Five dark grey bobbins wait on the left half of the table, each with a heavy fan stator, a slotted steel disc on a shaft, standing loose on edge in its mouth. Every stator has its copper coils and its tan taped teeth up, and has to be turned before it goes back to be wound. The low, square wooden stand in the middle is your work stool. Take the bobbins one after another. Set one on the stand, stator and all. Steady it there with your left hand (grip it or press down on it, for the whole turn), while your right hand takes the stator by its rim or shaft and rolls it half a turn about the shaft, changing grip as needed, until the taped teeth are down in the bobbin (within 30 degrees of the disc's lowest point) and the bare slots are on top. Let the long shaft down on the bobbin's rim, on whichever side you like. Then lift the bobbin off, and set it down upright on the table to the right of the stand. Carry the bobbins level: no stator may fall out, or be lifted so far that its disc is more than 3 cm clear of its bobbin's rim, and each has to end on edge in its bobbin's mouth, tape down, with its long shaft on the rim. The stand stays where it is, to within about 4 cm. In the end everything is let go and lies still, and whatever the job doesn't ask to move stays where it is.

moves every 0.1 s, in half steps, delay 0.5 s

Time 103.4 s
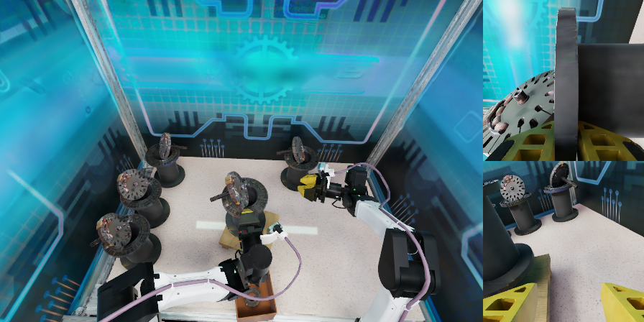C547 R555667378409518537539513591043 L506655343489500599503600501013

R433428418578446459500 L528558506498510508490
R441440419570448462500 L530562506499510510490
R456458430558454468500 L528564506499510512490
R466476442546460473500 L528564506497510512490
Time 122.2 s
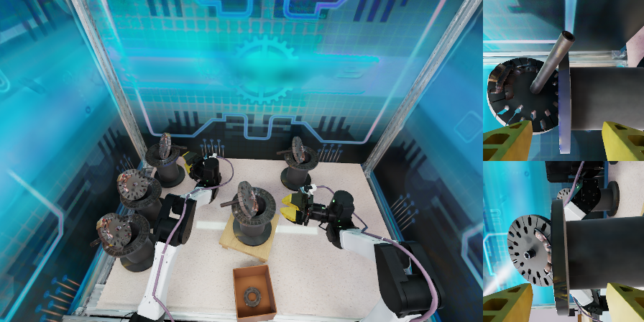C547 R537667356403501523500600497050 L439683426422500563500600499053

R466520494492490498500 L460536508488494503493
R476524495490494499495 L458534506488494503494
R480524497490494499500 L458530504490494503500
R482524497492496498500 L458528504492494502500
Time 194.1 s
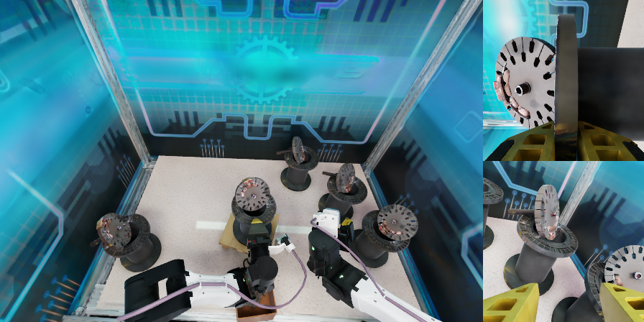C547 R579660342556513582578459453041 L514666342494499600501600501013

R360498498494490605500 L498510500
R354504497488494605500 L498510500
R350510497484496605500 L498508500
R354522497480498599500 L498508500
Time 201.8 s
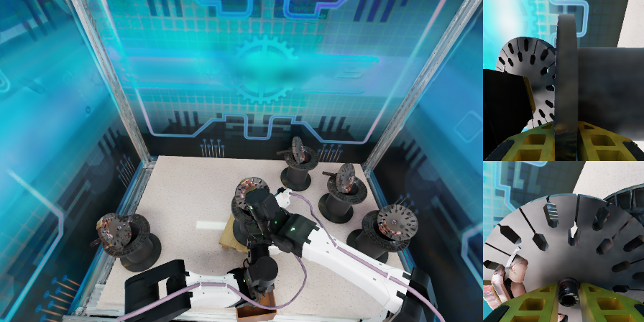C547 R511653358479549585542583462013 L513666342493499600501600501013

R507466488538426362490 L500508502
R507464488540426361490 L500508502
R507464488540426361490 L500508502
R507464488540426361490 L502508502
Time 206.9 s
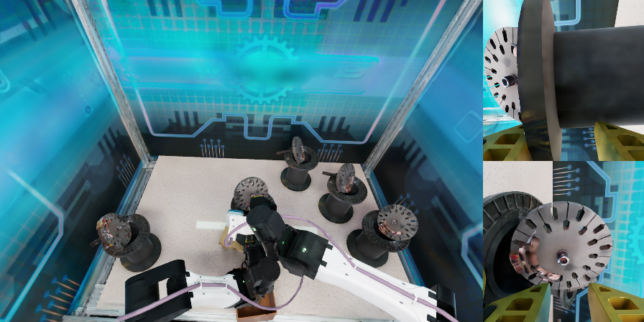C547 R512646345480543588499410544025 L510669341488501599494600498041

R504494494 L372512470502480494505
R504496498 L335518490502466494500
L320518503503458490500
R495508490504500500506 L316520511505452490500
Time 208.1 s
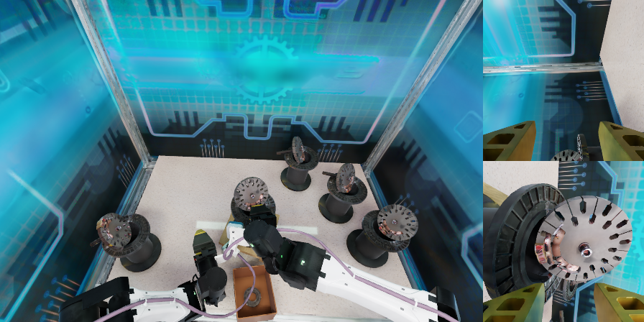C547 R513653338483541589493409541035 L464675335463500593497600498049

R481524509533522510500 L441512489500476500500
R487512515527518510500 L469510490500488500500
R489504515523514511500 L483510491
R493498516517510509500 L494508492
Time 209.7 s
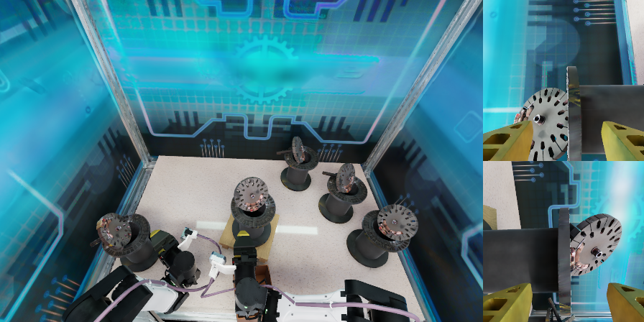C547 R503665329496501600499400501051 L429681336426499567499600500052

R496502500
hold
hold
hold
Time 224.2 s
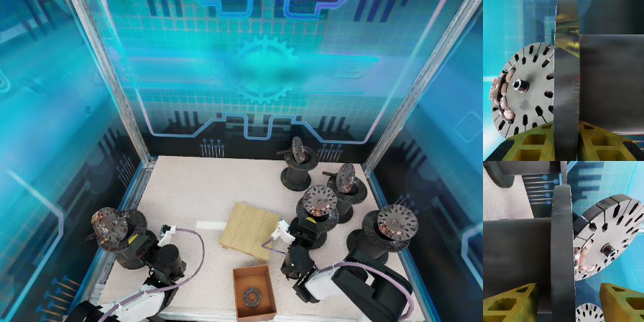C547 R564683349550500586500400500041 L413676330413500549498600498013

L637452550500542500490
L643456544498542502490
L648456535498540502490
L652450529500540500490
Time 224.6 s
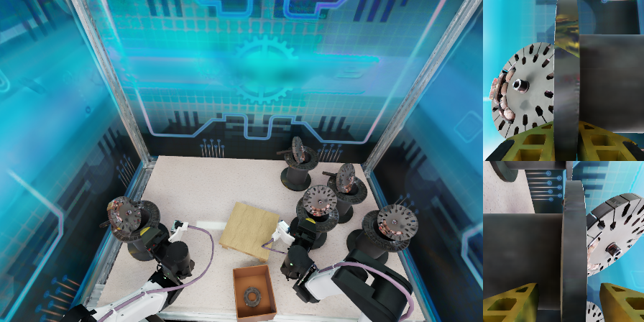C547 R565684349552501586498400503041 L426669336421499562499600499013

R489498485502494502500 L654452521500540498490
R480498469502486502500 L653456513500538498490
R473502452498474500500 L655462507500536500490
R468502440496462498500 L656466503502534498490
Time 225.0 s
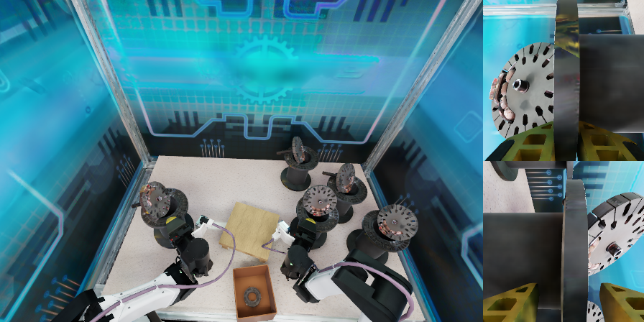C547 R565684349552501585498400503041 L447664342437499578499600500013

R483508449490448493500 L650470497502530498490
R494518462481436483500 L642466496504528494490
R497520476479430479500 L626464495503522488490
R491518486477430477500 L612462493505518486490
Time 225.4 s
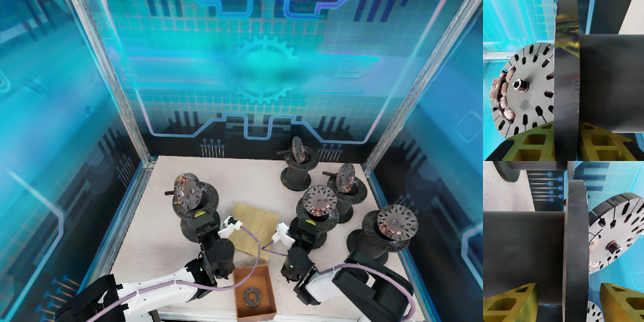C547 R564684346549502587497400504041 L470659344455500589498600499013

R481518491477432477500 L592468495505514486490
R473522490475434475500 L576476494503510488490
R469524486472432474500 L556480497503506490490
R467526482470432474500 L544476497503504488490
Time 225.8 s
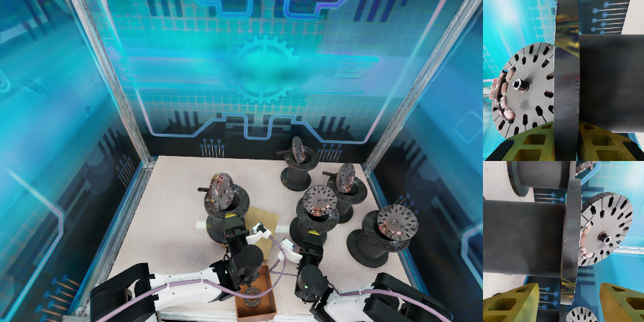C547 R565683337530504595493400506041 L494660343470500596492600498013

R461512482467426476500 L528482498505502486490
R449496483463420480500 L518488501505500486490
R425450488461412488500 L512494501505500484490
R401420488458404496500 L508496500505500486490
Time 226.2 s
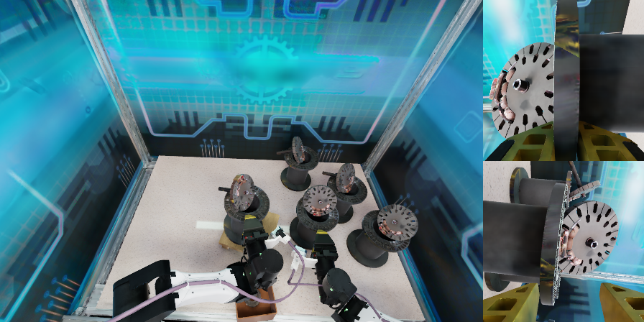C547 R568678336506506600488401507041 L507661342478500598492600498013

R371414494454408503500 L506498500505500486490
R358420500450416505500 L504502498505500486490
R346442511452428505500 L502506498503500490490
R345448517456438503500 L500508498502500492490
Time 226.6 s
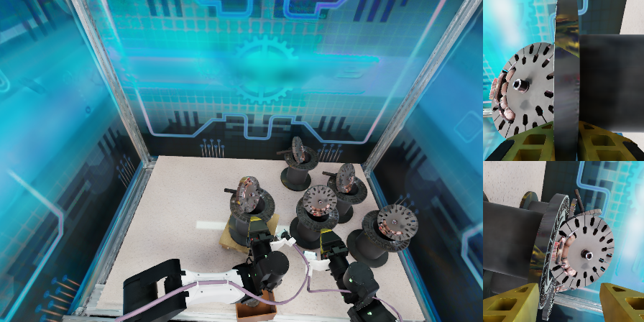C547 R570674335483517597478403513041 L511663342480501598492600498013

R351462521464450500500 L502512498
R363472526470460500500 L502516498
R383482523478466499500 L504518498
R399494524482470499500 L504520498
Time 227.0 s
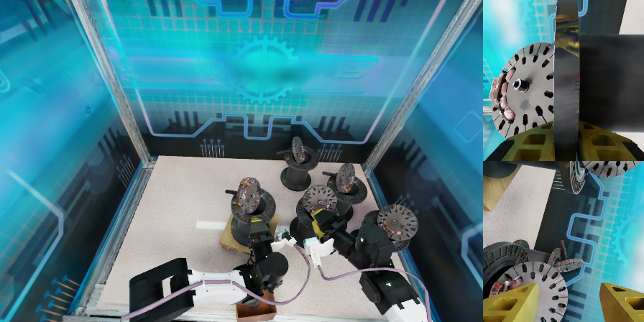C547 R555654339450532581474406521041 L512665342480500598496600499013

R421508519486474499500 L506520500
R435512512488476499500 L506518500
R454510501492480500500 L506518500498504506490
R466504496496484502500 L508518500498504506490
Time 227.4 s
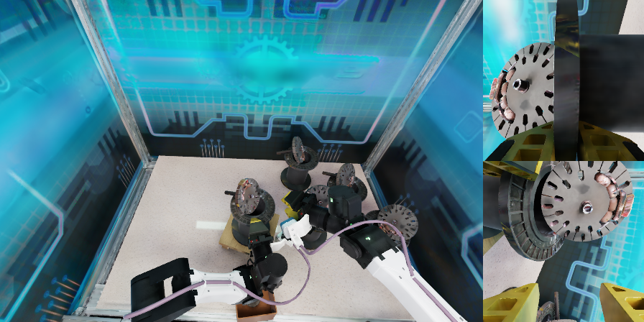C547 R533647346434545561466411529041 L511665342479500598499600500013

R473502492498486502500 L508518500498504506490
R474500494500486504500 L508516500498504506490
R474500494500486504500 L506516500498504506490
R474500494500486504500 L506516500498504506490
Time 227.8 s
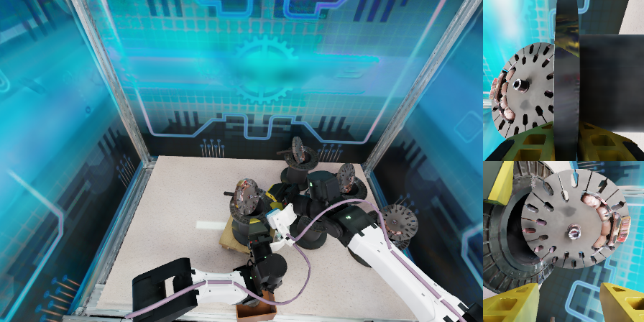C547 R524647351431550552462413532041 L511666342478500597501600501013

R478500495500488502500 L506516500498504504490
R484498501502492502500 L504516500
R492494502 L502516500
R496492502 L502514500
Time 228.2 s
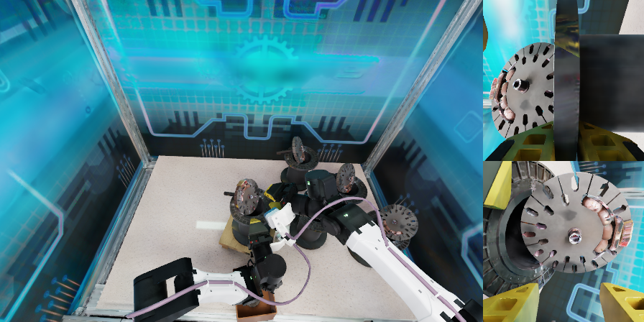C547 R523648351430550551462414533041 L511666342478499597501600501013

R498492502 L502514500
R500494504 L502514500
R500496504 L502514500
R500498504 L502514500
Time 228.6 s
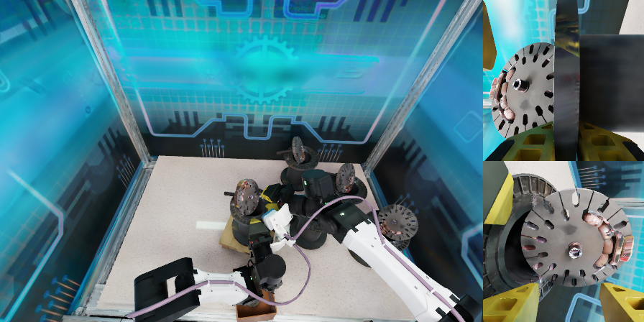C547 R520649350427550547461414532041 L511666342478499597501600501013

L502514500
L502514500
L502514500
L502514500
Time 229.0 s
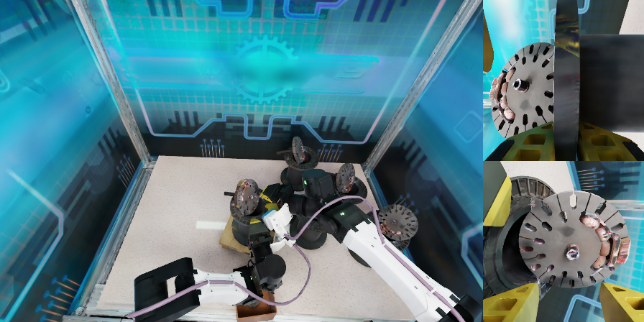C547 R520648350427550546461413531041 L511666342478499597501600501013

L502514500
L502514500
L502514500
L502514500
R494506504498500502500 L502514500
R486508509 L502514500
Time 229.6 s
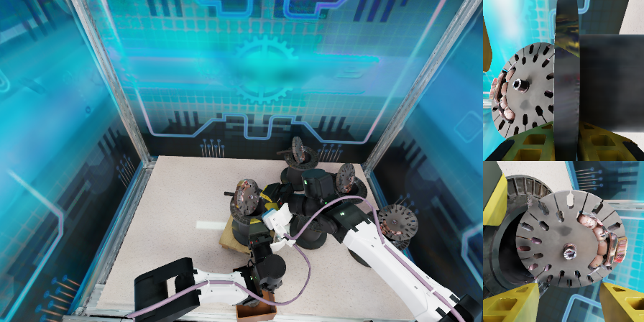C547 R520648350426549547461413530041 L511666342478499597501600501013

R475514518496498504500 L502514500
R467518520496498506500 L502514500
R465514520496498506500 L502514500
R467506518498500508500 L502514500
R473498514498500508500 L502514500
R479494511500502508500 L502514500
R486490507500502506500 L502514500
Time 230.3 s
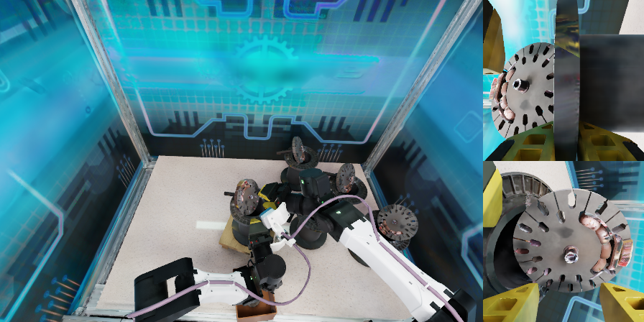C547 R518650352426549546461413530041 L511666342478499597501600501013

R492488504 L502514500
R494492502 L502512500
R496492502 L502514500
R496494502 L502514500
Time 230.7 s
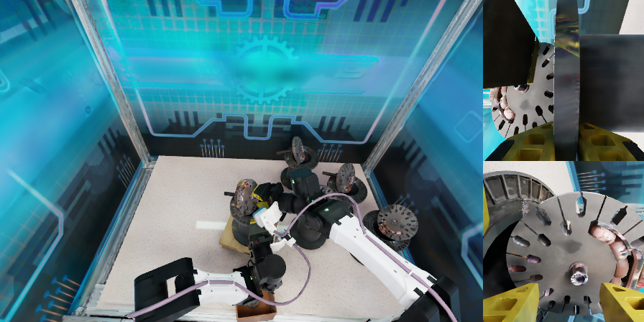C547 R513654354425549545461413530041 L511666342478499597501600501013

R498494502 L502514500
R498496502 L502514500
L502514500
L502514500
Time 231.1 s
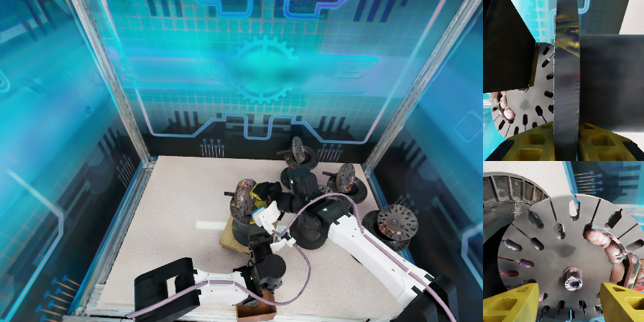C547 R512653355424548545462412529041 L511666342478499597501600501013

L502514500
L502514500
L502514500
L502514500
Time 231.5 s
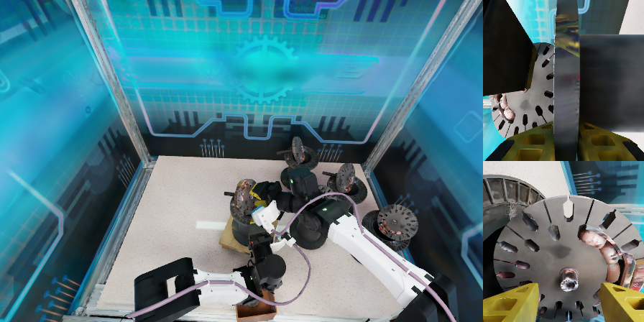C547 R512652355424547545463412530041 L511666342478499597501600501013

R496506506 L502514500
R490510509 L502512500
R487512511500500500495 L502514500
R487510511500500500495 L502514500
R490502509500502500490 L502514500
R494498506502502500492 L502514500
R498498504502502500490 L502514500
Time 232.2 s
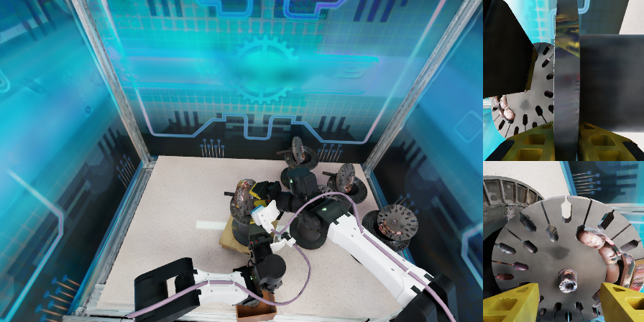C547 R511653355424547545464412531041 L511666342478499597501600501013

R500502502500500500494 L502514500
L502514500
L502514500
L502514500
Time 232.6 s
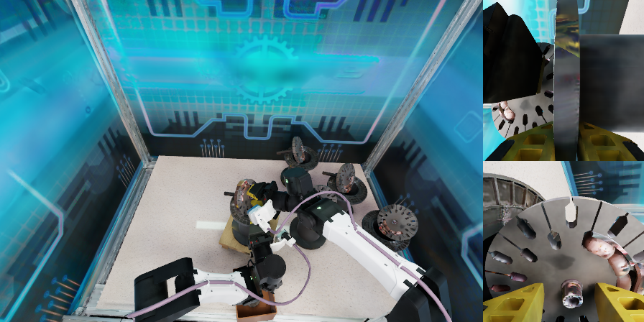C547 R509654356424547545463412531032 L511666342478499597501600501013

L502514500
R500502502500500500476 L502514500
R500502502500500500476 L502514500
R500500500500500500489 L502514500
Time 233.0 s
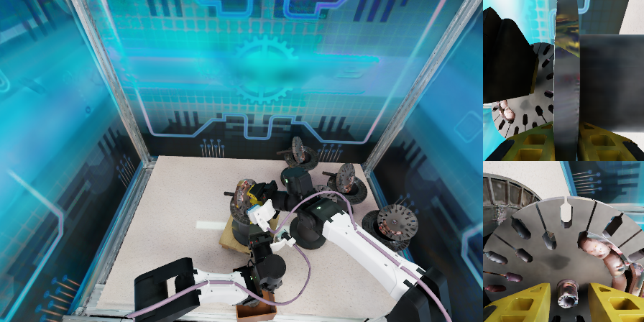C547 R509654357424547545464412531025 L511666342478499597501600501013

R500500500500500500488 L502514500
R500500500500500500488 L502514500
R504494500 L502514500
R506486498 L502514500
R510480495 L502514500
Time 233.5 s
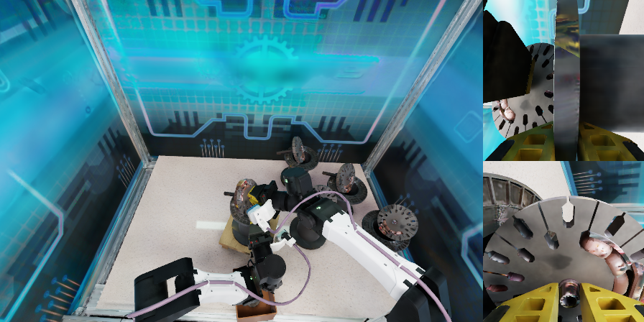C547 R509654357424547545463412531014 L511666342478499597501600501013

R514472493 L502514500
R514472491 L502514500
R513470489 L502514500
R511470489486508509490 L502514500
R511470489473516518490 L502514500
R511472489446532533490 L502514500
R511470489425546547490 L502512500
R511470489407556558490 L502514500
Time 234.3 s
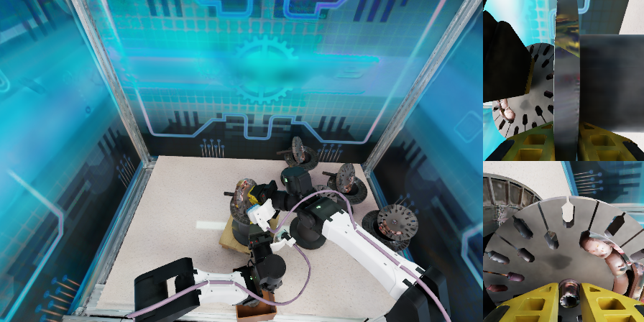C547 R509654357424548545463413531014 L511666342478499597501600501013

R511470489396562566490 L502514500
R509472487388566571490 L502514500
R509472487386568573490 L502514500
R509470487384570573490 L502514500
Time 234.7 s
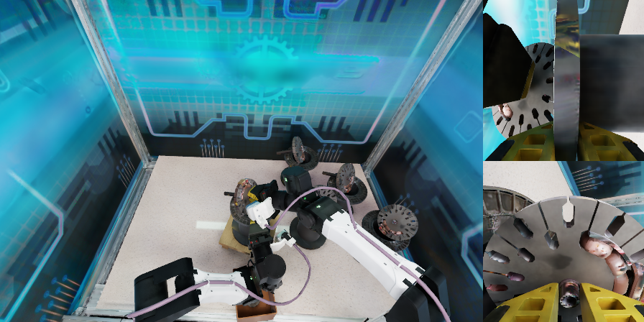C547 R509654357425549545474416547014 L511666342478499597501600501013

R509470487384570573490 L502514500
R509470489384570575490 L502514500
R509470489384570575490 L502514500
R509470489384572575490 L502514500
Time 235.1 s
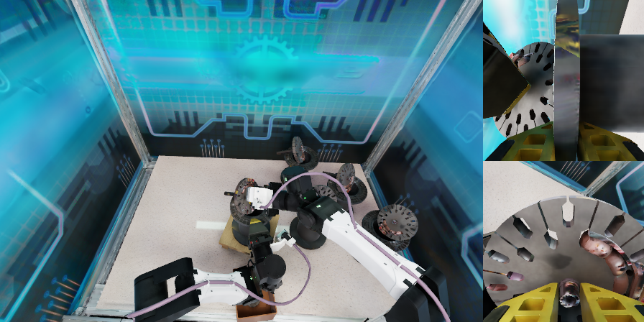C547 R509654356425549545515447583014 L511666342478499597501600501013

R510468491384572575490 L502514500
R510468493384572575490 L502514500
R510468493386572575490 L502514500
R510468493392568571490 L502514500
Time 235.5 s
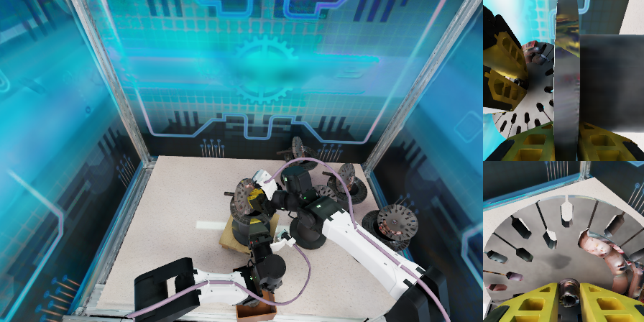C547 R509654356425550544554507584014 L511666342478499597501600501013

R510468493398566568490 L502514500
R510468493417554555490 L502514500
R510470493433544546490 L502514500
R508478496458528531490 L502514500
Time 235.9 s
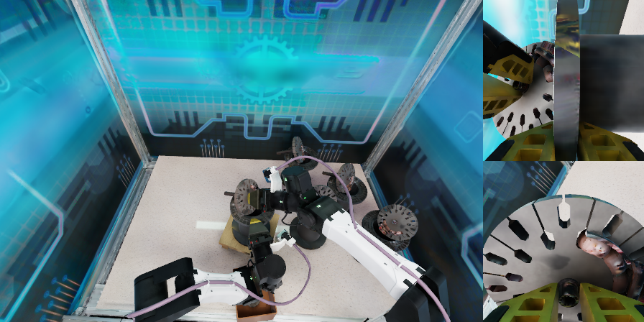C547 R509654356425550543566564540014 L511666342478499597501600501013

R506486496477516519490 L502514500
R504492498491508511490 L502510500
R502496498498504506490 L502508500
R500500500 L502504500
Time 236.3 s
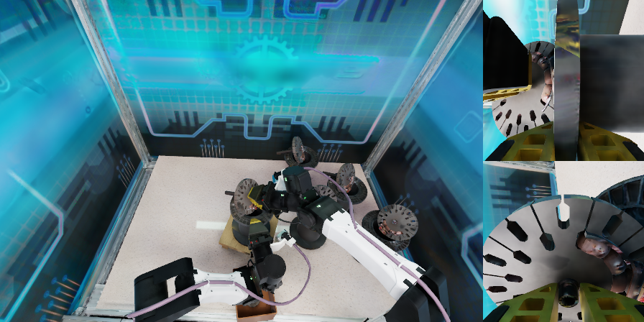C547 R509653356425549543547587484014 L511666342478499597501600501013

R502502502 L502502500
hold
R504502502
R504502502
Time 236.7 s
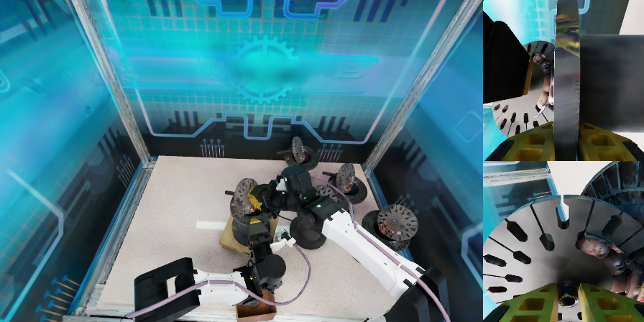C547 R508653356424549543537587467014 L511666342478499597501600501013

R504502502
R504502502
R504502502
R504502502
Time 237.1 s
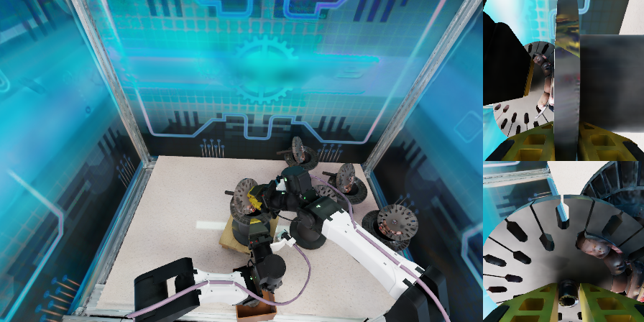C547 R508653356424549543536587466014 L511666342478499597501600501013

R504502502
R504502502
R504502502
R504502502 L502502500498502504490
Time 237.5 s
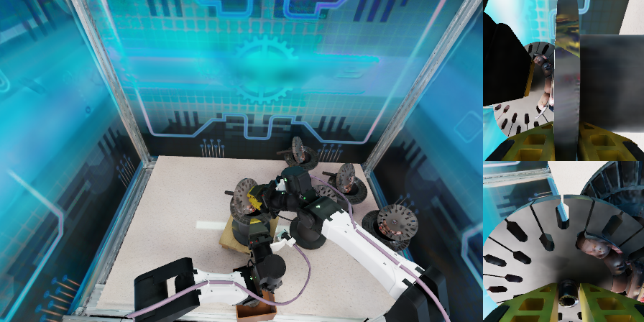C547 R508653356424548544536587466014 L511666342478499597501600501013

R504502502
hold
hold
R504502500502500500514
R504502500502500500513 L502502500498502504490
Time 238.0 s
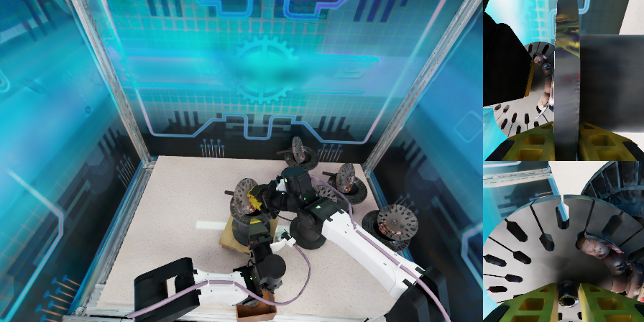C547 R508653356424548544535587466014 L511666342478499597501600501013

R504502500502500500511
R504506496 L502502500498502506490
R504508494 L502502500498502504490
R506508494
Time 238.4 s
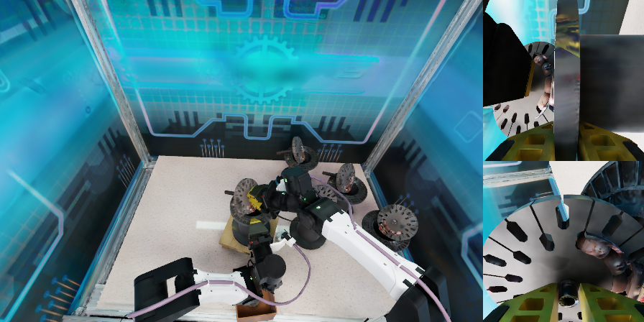C547 R508653356424548544535587466014 L511666342478499597501600501013

R523496485 L502502500498502504490
R541484474 L502502500498502504490
R574456460502496496500 L502502500498502506490
R601426448506494498500 L502502500498502504490
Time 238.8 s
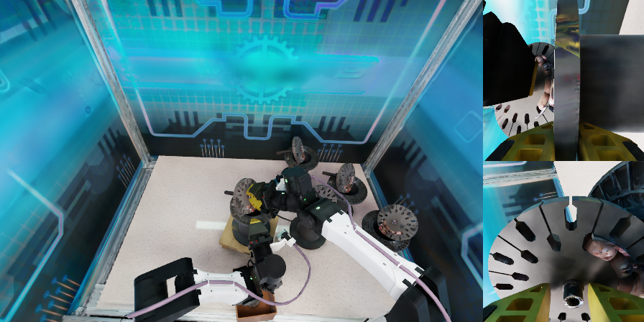C547 R508652357423545545534589468025 L511666342478499597501600501013

R633424452520486499510 L502502500498502504490
R652446457528478498510 L502502500498502506490
R650476467530472496511 L502496500498502504490
R636492470530466496506 L502490500498502504490
R602492466528462498508 L502480500498502504490
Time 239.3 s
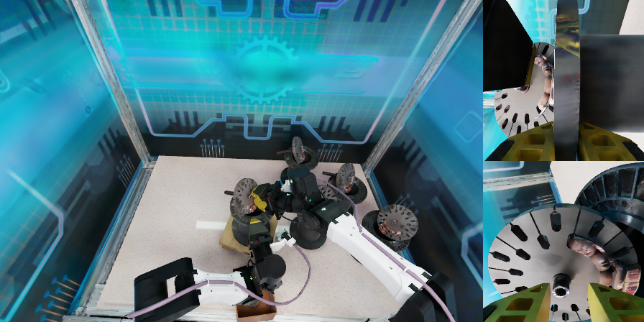C547 R514651356425547546534588467025 L511666342478499597501600501013

R580486461528462500505 L502468500
R550486459524466503505 L502458500
R532486464518470503500 L502450500
R508488469510474503500 L502444500
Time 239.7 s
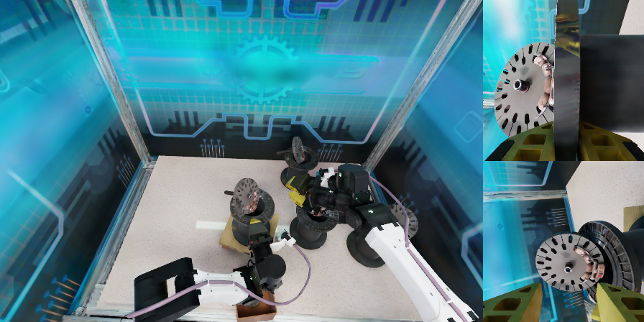C547 R541641355425539553535592482038 L511666342478499597501600501013

R496492474504480504500 L504438500
R491490481500484506500 L504438500
R493488484498488506500 L502440500
R495490486496492506500 L502440500
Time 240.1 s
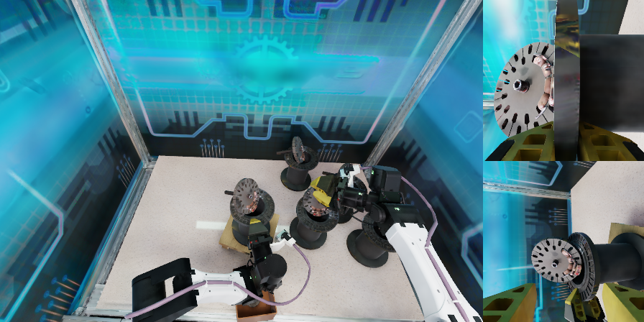C547 R558640355421533552537593498045 L511666342478500598501600501013

R495490488494492504500 L502440498
R498492492494494504500 L502440498
R498494494 L502440498
R500498494 L502442498
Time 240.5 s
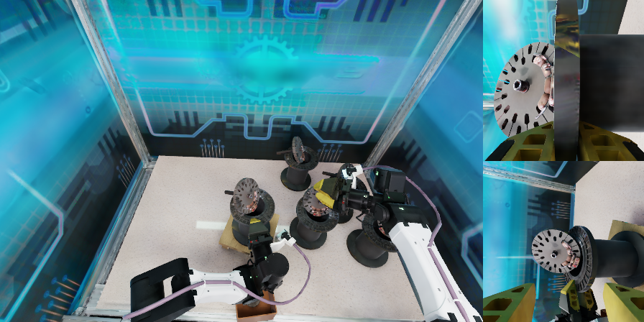C547 R559640353418531548538593505046 L511666342478500598501600500013

L500446498
L496450498
L492456496505494490490
L488460497507492486490
